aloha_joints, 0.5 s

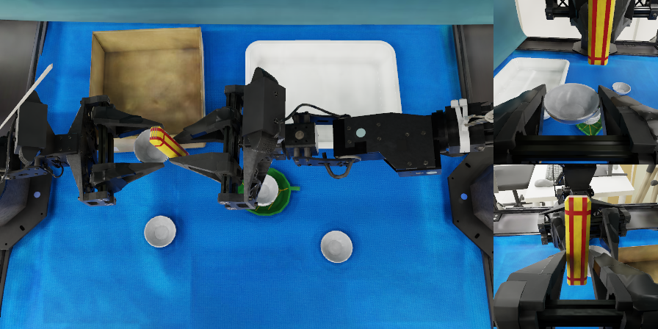R joints -1 5 20 -3 -10 5, 8 91 263, 2 97 -24, 100 -3 -3, 21. L joints 6 -25 75 0 -50 0, 32 138 211, 10 -99 -1, -99 -10 0, 53. Camera -167 5 798, 28 0 -96, 2 -100 0
[0.101, -0.436, 1.307, 0.003, -0.870, -0.007, 0.75, -0.018, 0.083, 0.347, -0.057, -0.178, 0.090, 0.29]

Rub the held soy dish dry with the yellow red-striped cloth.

[0.101, -0.436, 1.307, 0.003, -0.870, -0.007, 0.18, -0.047, 0.209, 0.293, -0.029, -0.398, 0.042, 0.00]
